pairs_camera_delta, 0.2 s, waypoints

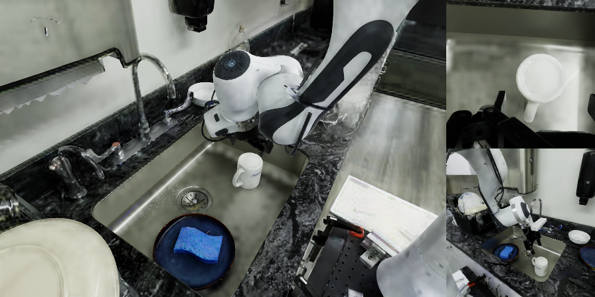R 74 -1 780, 17 46 87, 87 36 -35, 87. Camera 673, 5 -76 -65

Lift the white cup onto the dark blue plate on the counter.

position x=-2 y=+12 z=+11 rotation rx=+3.0 ry=+4.5 rz=+0.9 grip=-1
